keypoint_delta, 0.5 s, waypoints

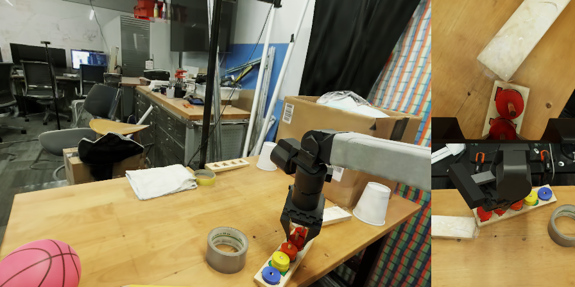R 226 371 451, 17 94 30, 89 -2 -45, 30. Camera 409, 3 32 95, 100 -10 0

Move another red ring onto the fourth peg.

R511465492470489530507501511
